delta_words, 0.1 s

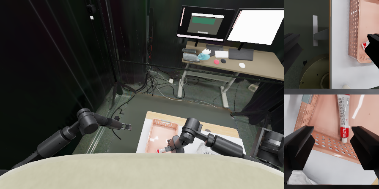R 183 865 254, -2 99 13, -16 -14 98, 47. L -119 766 367, 42 88 22, 90 -37 -23, 76. Base. Camera 988, 0 75 66, 100 1 0

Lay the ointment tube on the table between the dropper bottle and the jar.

R left 10 up 9 away 19 ccw 4 open 2 L tipaway 0 open 1 B500500500
